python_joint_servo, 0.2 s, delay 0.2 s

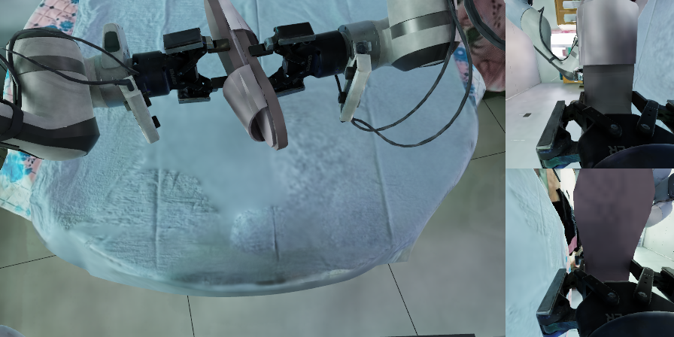R joints -14 29 18 -118 76 93 -55, 495 -13 228, -22 97 -2, -1 2 100, 83. L joints 31 22 -36 -134 -97 108 65, 512 20 226, 18 -98 -1, 0 1 -100, 88. Camera 72 1 706, 44 -2 -90, -2 -100 2
right.servo_j([-0.243, 0.508, 0.317, -2.054, 1.329, 1.617, -0.953])
right.gripper.move(0.083)
left.servo_j([0.533, 0.389, -0.633, -2.339, -1.694, 1.893, 1.143])
left.gripper.move(0.088)

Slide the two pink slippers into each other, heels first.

right.servo_j([-0.239, 0.498, 0.315, -2.055, 1.319, 1.632, -0.948])
right.gripper.move(0.043)
left.servo_j([0.612, 0.346, -0.572, -2.381, -1.595, 1.799, 1.124])
